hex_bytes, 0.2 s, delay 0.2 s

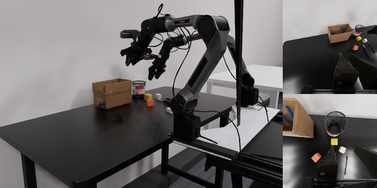R 74 256 1475, -34 90 26, 60 0 80, 62. L -48 126 1114, -39 70 60, 83 -2 56, 24. Camera 392, 0 24 97, 100 -1 0

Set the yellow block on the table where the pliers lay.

7DE7E288A80B7F07FB61175F8107C680A80A80DC16
